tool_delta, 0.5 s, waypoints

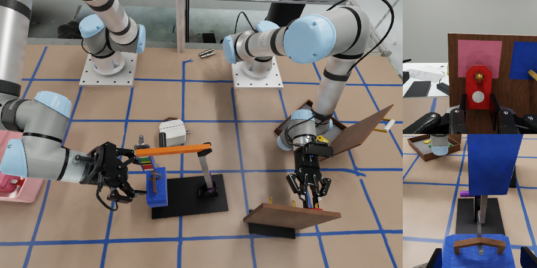R -127 644 218, 77 63 9, 11 0 -99, 88. L 371 668 151, -10 9 -99, -99 0 10, 29. Camera 838, 5 86 50, 100 -6 0

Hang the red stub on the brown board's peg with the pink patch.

R503499480500500501501 L500500500500500500471
